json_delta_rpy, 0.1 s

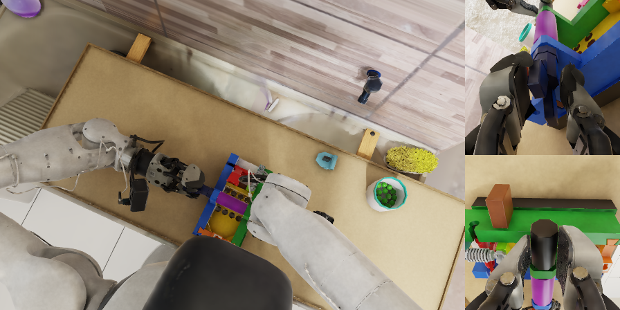R 269 -39 135, 0 1 -100, -100 -1 0, 22. L 271 123 126, -2 -100 0, -61 1 -79, 23. Camera 189 1 1060, 19 8 -98, 40 -91 0

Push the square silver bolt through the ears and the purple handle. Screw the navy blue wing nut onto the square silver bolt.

{"right": {"grip": 0.16}, "left": {"grip": 0.00}}
